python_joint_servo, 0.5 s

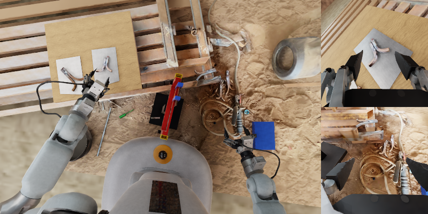R joints -118 50 42 114 33 -2 -7, 288 -333 263, 77 22 -60, 26 -97 -2, 92. L joints 93 -43 -38 -124 -15 31 2, 441 328 382, 82 -6 -56, -37 -80 -46, 62. Camera 258 37 1233, 8 1 -100, 13 -99 0
right.servo_j([-2.053, 0.867, 0.730, 1.982, 0.570, -0.041, -0.123])
right.gripper.move(0.092)
left.servo_j([1.627, -0.742, -0.662, -2.166, -0.255, 0.544, 0.027])
left.gripper.move(0.062)

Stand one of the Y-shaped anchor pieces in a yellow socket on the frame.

left.servo_j([1.502, -0.413, -0.393, -2.121, 0.128, 0.544, 0.047])
left.gripper.move(0.059)
